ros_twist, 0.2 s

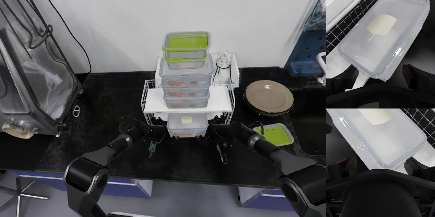R 423 -44 92, 44 51 -74, 82 -57 9, 86. L 414 112 87, 47 -46 -75, -77 -62 -10, 84. Camera 3 5 813, 59 18 -79, 12 -98 -13

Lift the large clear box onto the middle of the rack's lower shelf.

right_twist: {linear: {x: 0.005, y: 0.000, z: -0.003}, angular: {x: -0.01, y: 0.01, z: 0.02}}
right_gripper: {position: 0.085}
left_twist: {linear: {x: 0.002, y: 0.001, z: -0.005}, angular: {x: 0.00, y: 0.01, z: -0.01}}
left_gripper: {position: 0.085}
